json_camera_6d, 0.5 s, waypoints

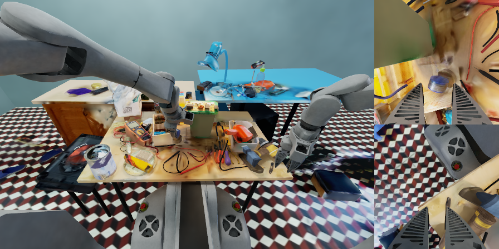R 426 188 672, 4 76 64, -84 -32 43, 40. L -60 32 833, 3 41 91, -19 90 -39, 70. Base. Camera 596, 1 -81 -58
{"right": {"position": [0.426, 0.188, 0.672], "rotation": [-0.539, 0.557, -0.631, -0.841, -0.324, 0.433], "gripper": 0.040}, "left": {"position": [-0.060, 0.032, 0.833], "rotation": [0.982, 0.163, -0.100, -0.189, 0.900, -0.394], "gripper": 0.070}, "base": [0.000, 0.000, 0.000]}

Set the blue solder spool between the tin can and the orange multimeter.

{"right": {"position": [0.426, 0.188, 0.672], "rotation": [-0.539, 0.557, -0.631, -0.841, -0.324, 0.433], "gripper": 0.040}, "left": {"position": [-0.058, 0.044, 0.861], "rotation": [0.982, 0.163, -0.100, -0.189, 0.900, -0.394], "gripper": 0.072}, "base": [0.000, 0.000, 0.000]}
